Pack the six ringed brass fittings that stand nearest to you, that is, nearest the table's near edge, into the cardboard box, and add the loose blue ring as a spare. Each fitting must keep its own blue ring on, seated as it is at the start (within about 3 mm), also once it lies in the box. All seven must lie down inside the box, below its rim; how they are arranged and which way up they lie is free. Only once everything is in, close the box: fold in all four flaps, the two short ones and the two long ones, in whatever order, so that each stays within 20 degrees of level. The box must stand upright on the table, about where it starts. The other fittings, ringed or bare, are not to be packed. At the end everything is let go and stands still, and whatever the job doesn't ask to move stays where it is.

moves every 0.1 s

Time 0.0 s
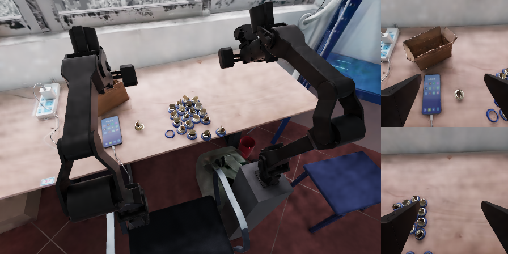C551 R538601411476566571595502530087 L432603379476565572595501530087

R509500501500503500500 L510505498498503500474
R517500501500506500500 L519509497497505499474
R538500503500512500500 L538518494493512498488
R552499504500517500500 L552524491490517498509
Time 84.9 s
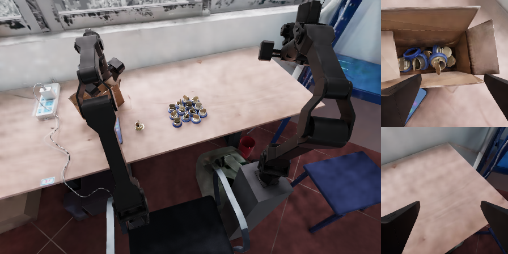C551 R582601415512566574598502482086 L410637415478592532554484582087

L498493503502495521500
L485487512505491536500
L488489528511497530500
L497495539516504518500
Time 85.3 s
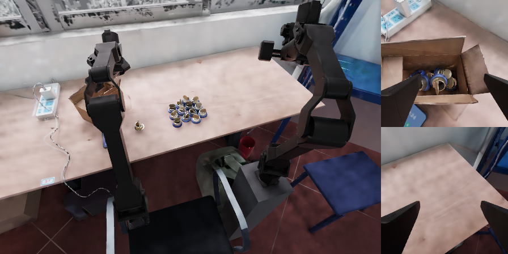C551 R582601415512566574598502482086 L407634423444573540555496584087

L499507533511506507500
L500518521505502503500
L499522506498499498500
L498522496494497496500
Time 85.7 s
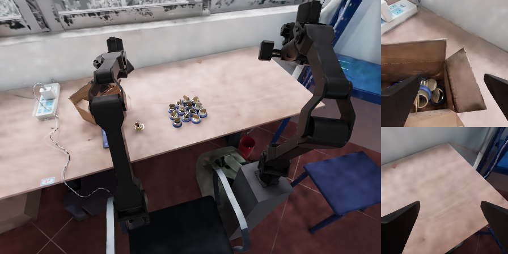C551 R582601415512566574598502482086 L407640430444569545557493582087

L492509485492495496500
L489500477491495496500
L486501473489494496500
L485508472487493495500
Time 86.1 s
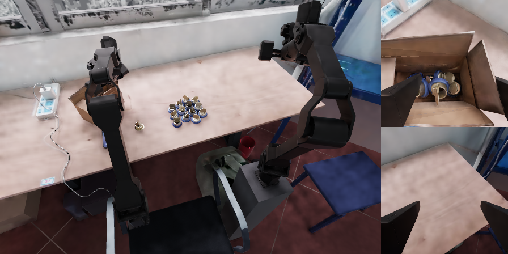C551 R582601415512566574598502482086 L402641421445577531551501586087

L487510476488494495500
L491507481491496495500
L490503483493497496500
L491498485494498497500
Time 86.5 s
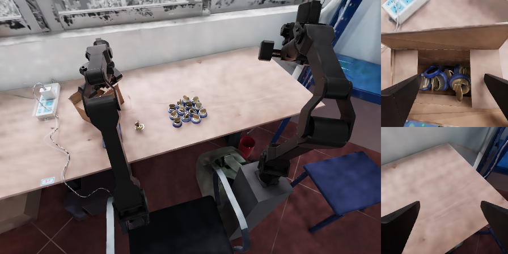C551 R582601415512566574598502482086 L398643413448584518545509589087

L492481493499501498500
L492468501504504498500
L493468504506504498500
L494476502505503499500
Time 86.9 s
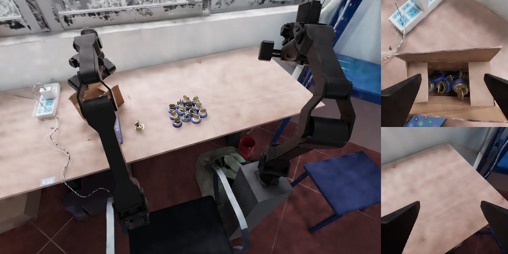C551 R582601415512566574598502482086 L395633413451584523548504587087

L497490500
L500497500
hold
hold
hold
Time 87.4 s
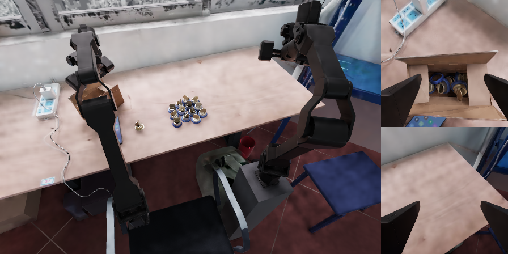C551 R582601415512566574598502482086 L394631414452584525549502587087

L492501505501500502460
L484499509503500505460
L470498516506501510469
L463497521508501513491
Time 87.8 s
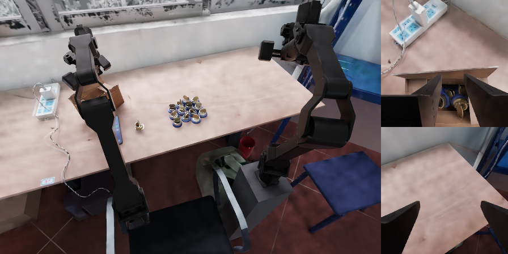C551 R582601415512566574598502482086 L387631418445578530550502587038

L470509517505500508510
L482519510
L502520500497500495500
L513519492494501491500
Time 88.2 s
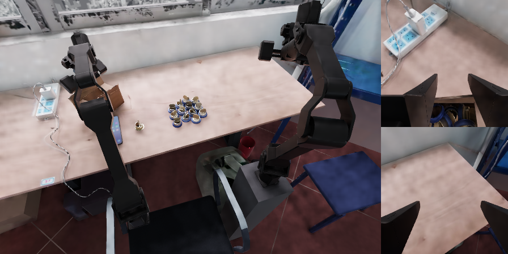C551 R582601415512566574598502482086 L381637421444577531550502587041

L522515487493501489500
L525516484491500488500
L522518486492500489500
L519515489494500490500
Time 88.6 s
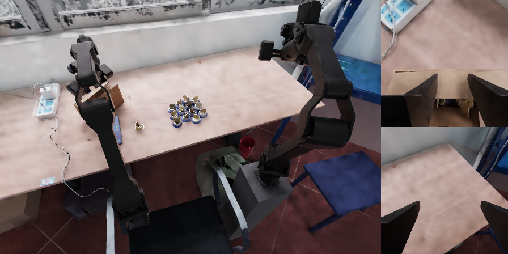C551 R582601415512566574598502482086 L390642416455586523550503586041

L515509491496500493500
L513504491496500494500
L512494492498500497500
L513487491
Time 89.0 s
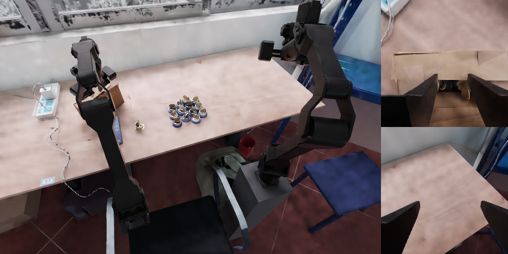C551 R582601415512566574598502482086 L396643412462591519551503586041

L519478487
L526472484
L531482481501499501500
L533494480
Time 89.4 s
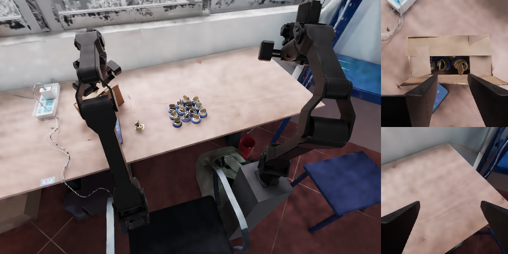C551 R582601415512566574598502482086 L406634406461590520551503586041

L523514485501500502500
L513525492501500503500
L499522500500500501500
L491512505498500497500
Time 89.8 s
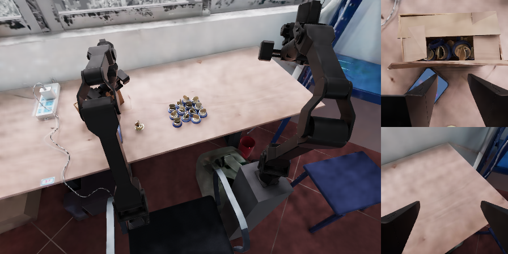C551 R582601415512566574598502482086 L410641403459589520551504586041

L483504511497500494500
L477504513496500493500
L480507513497500494500
L483508510498500496500
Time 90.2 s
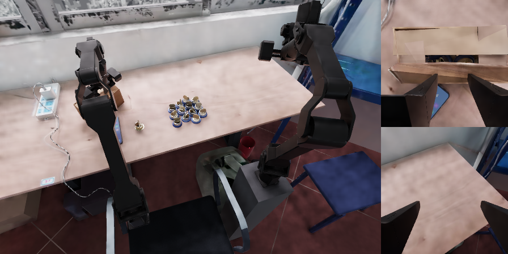C551 R582601415512566574598502482086 L402643408467593516550503586041

L488508507
L491507506
L496504504
L498502501
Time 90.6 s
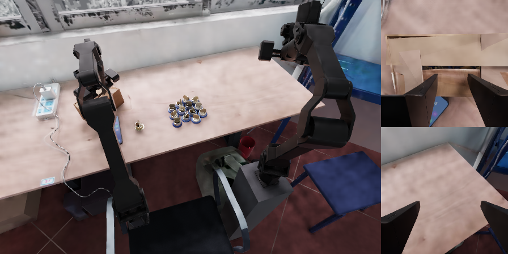C551 R582601415512566574598502482086 L400646409468594515550503586041

hold
hold
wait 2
L502491495
L503481491
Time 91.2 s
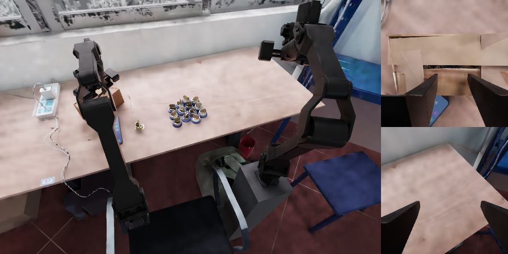C551 R582601415512566574598502482086 L400644409468594515550503586041

L501481478502512500500
L497485466505524501500
L493498455508537504500
L490504450510543507500
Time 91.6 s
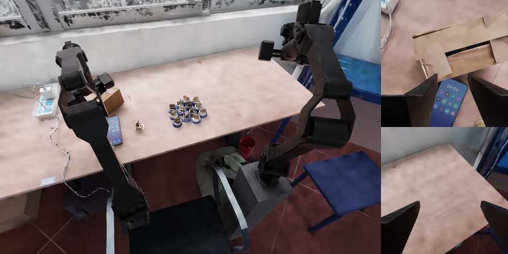C551 R582601415512566574598502482086 L399639394476591533578497563041

L490514455510540510500
L491521463510535511500
L494536484507520507500
L496547500503510504500
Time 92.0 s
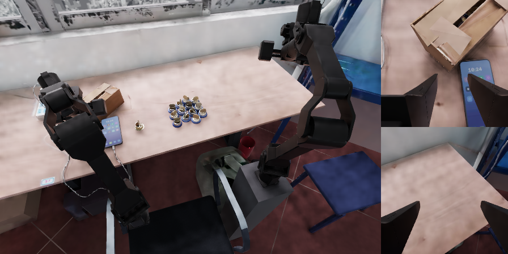C551 R582601415512566574598502482086 L396649383486584553596500527041

L498540507
L498528505
L499511503
L500504500
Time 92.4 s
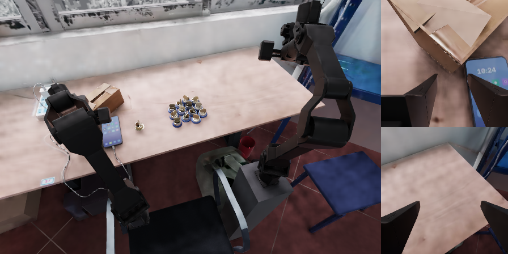C551 R582601415512566574598502482086 L395659384486584553597500526041

hold
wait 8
L498501506
L498501514
L496500518
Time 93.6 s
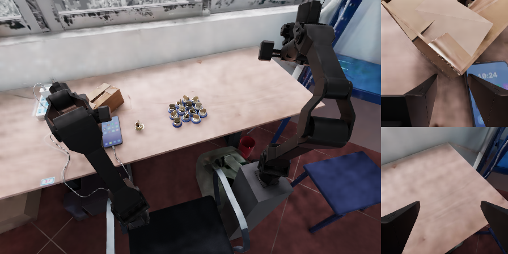C551 R582601415512566574598502482086 L395659387486584553597500525041

L496501518500501500500
L496501517500504500500
L497500516500507500500
L498499516501508500500
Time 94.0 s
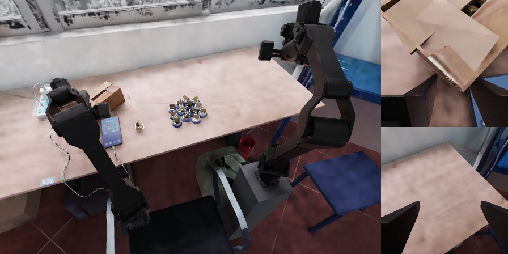C551 R582601415512566574598502482086 L393660394489584553598500520041

L498499516500508500500
L497499516500508500500
L498498517500509500500
L499500515501508500500
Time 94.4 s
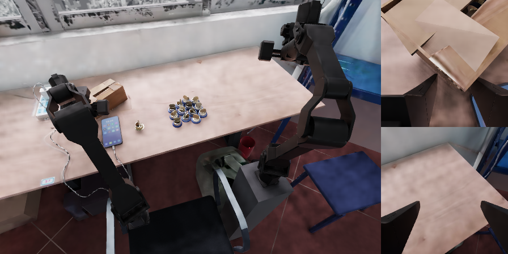C551 R582601415512566574598502482086 L392660399494584554599500511041

L499499513501507500500
L500500508500504500500
L500500504
hold
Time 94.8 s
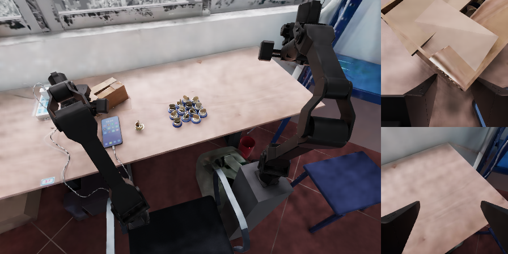C551 R582601415512566574598502482086 L391660402497584555600500505041

hold
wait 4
L501498492
L501496485
L502490476500497499500
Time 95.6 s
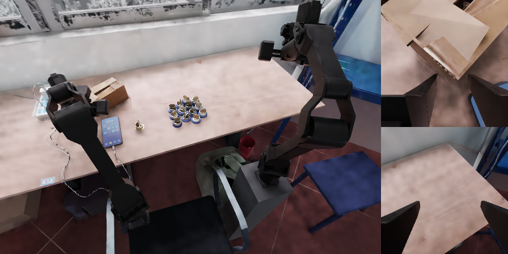C551 R582601415512566574598502482086 L392659399498584555600499504041

L502484471499494500500
L510473476498484500540
L518464483496474499540
L524454488498465499533
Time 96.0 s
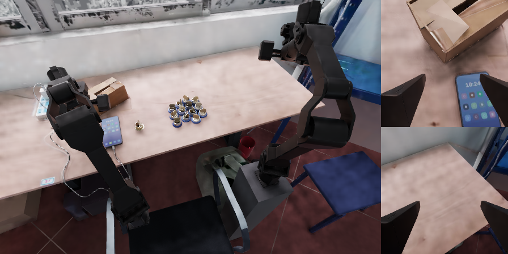C551 R582601415512566574598502482086 L398647391485586550596500529081

L526449489500461499511
L524454490502465501500
L519460491503469502500
L512473493503480502500
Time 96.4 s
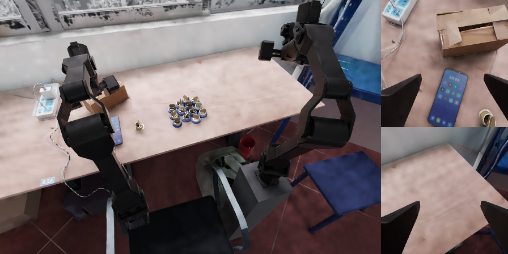C551 R582601415512566574598502482086 L406630389462584538573503568086

L508481496503488501500
L502492498501494500500
L500496499
hold
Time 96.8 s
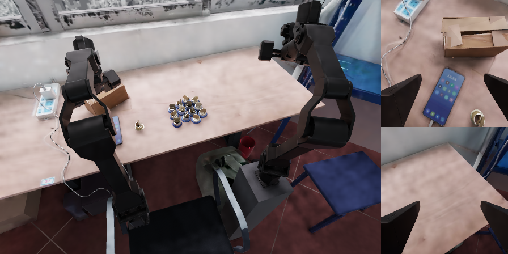C551 R582601415512566574598502482086 L408627388458583536568502574086

L498499498
L498499499
L498498500
L499499499
hold
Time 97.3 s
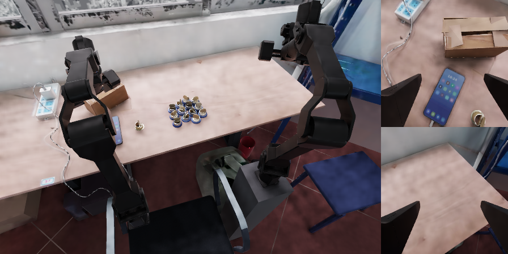C551 R582601415512566574598502482086 L408627388458583536568502574086

hold
hold
hold
hold
